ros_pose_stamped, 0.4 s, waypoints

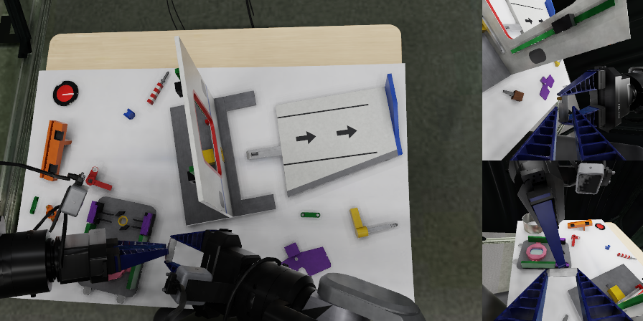R 154 -8 186, 27 88 -38, 96 -23 16, 39. L 157 9 194, 19 -90 -39, -27 -43 86, 22. Camera 155 -203 856, 21 13 -97, 3 -99 -13
right_pose: {position: {x: 0.1542, y: -0.0078, z: 0.1860}, orientation: {x: -0.622, y: -0.550, z: -0.477, w: 0.289}}
right_gripper: {position: 0.0388}
left_pose: {position: {x: 0.1571, y: 0.0087, z: 0.1940}, orientation: {x: 0.832, y: -0.066, z: 0.154, w: 0.529}}
left_gripper: {position: 0.0223}

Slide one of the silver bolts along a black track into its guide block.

right_pose: {position: {x: 0.1542, y: -0.0079, z: 0.1863}, orientation: {x: -0.622, y: -0.550, z: -0.477, w: 0.290}}
right_gripper: {position: 0.0000}
left_pose: {position: {x: 0.1564, y: 0.0635, z: 0.2076}, orientation: {x: 0.846, y: -0.066, z: 0.167, w: 0.503}}
left_gripper: {position: 0.0256}
